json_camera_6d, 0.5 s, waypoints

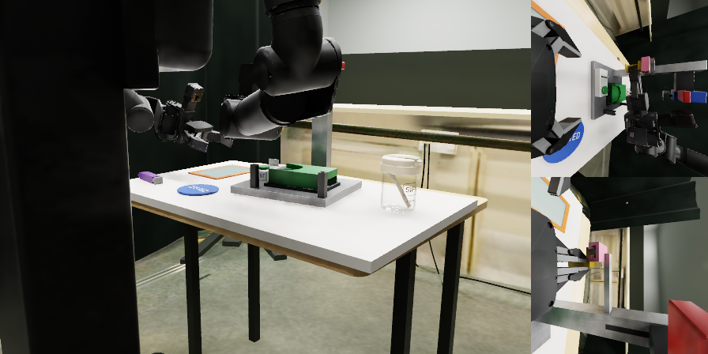R 34 -147 1228, 52 -5 85, 85 11 -51, 9. L -115 -81 1272, 79 44 -42, -53 17 -83, 106. Camera 276, 0 -98 -21
{"right": {"position": [0.034, -0.147, 1.228], "rotation": [0.069, -0.993, -0.096, 0.852, 0.109, -0.512], "gripper": 0.009}, "left": {"position": [-0.115, -0.081, 1.272], "rotation": [0.296, -0.881, -0.370, -0.532, 0.169, -0.829], "gripper": 0.106}}

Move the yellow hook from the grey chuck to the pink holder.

{"right": {"position": [0.034, -0.147, 1.228], "rotation": [0.069, -0.993, -0.098, 0.850, 0.109, -0.515], "gripper": 0.032}, "left": {"position": [-0.116, -0.081, 1.272], "rotation": [0.296, -0.881, -0.370, -0.533, 0.169, -0.829], "gripper": 0.107}}
